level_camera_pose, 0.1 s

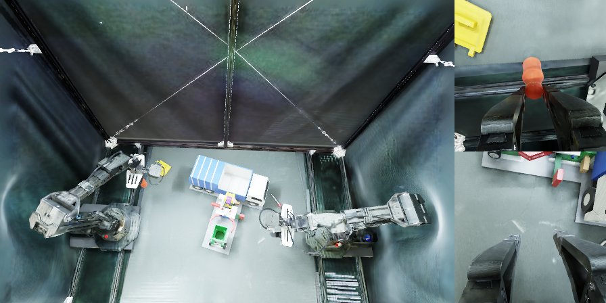R 208 1096 206, -50 87 8, 10 -3 99, 36. L -358 1157 428, 2 100 -1, -7 -1 -100, 19. Camera 1257, 3 90 44, 100 -3 0
R552774301450587508510497599036 L410789357502600499493499400019

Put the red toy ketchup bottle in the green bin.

R552774301451587508511497599035 L411789357502600500493500400000
